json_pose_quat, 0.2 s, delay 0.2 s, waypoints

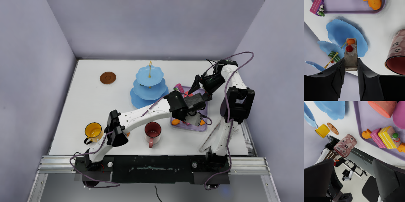R 339 -232 150, -8 69 -72, -32 -70 -63, 80. L 237 -95 195, 44 -14 -88, -82 34 -46, 24. Camera -165 19 933, 52 -1 -86, 0 -100 2
{"right": {"position": [0.339, -0.232, 0.150], "rotation": [0.360, -0.918, 0.136, 0.095], "gripper": 0.080}, "left": {"position": [0.237, -0.095, 0.195], "rotation": [0.151, -0.541, 0.806, -0.187], "gripper": 0.024}}

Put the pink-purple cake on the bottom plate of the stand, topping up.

{"right": {"position": [0.387, -0.291, 0.100], "rotation": [0.335, -0.903, -0.260, -0.068], "gripper": 0.081}, "left": {"position": [0.248, -0.074, 0.190], "rotation": [0.231, -0.798, 0.475, -0.290], "gripper": 0.000}}
